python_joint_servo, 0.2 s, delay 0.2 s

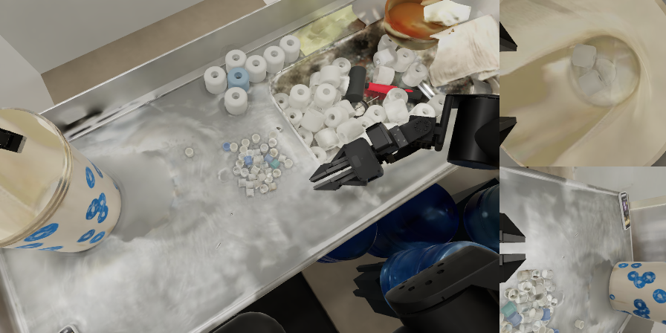R joints -3 -108 58 -113 -52 -38 38, 256 -299 233, 17 85 -50, 98 -19 0, 12. L joints -128 17 -118 -67 -84 -79 26, 544 151 429, 21 -6 -98, 72 69 11, 65. Camera 170 -73 880, 28 -17 -94, -52 -85 0
right.servo_j([-0.055, -1.884, 1.009, -1.974, -0.915, -0.666, 0.665])
right.gripper.move(0.012)
left.servo_j([-2.234, 0.293, -2.051, -1.170, -1.472, -1.374, 0.457])
left.gripper.move(0.065)

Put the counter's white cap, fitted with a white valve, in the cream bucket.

finish()
